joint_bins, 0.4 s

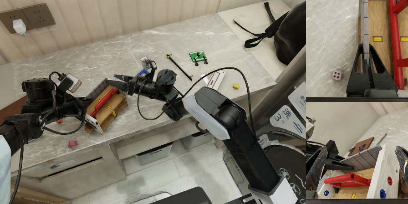R joints 24 143 -83 -72 34 45, 519 3 134, 52 84 14, 68 -31 -66, 94. L joints -18 123 -89 4 -26 25, 493 106 95, 48 -63 -61, -80 -61 0, 5. Camera 81 10 675, 49 -16 -85, -31 -95 0

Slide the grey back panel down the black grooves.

128 128 128 128 128 128 238 128 129 132 123 128 128 0
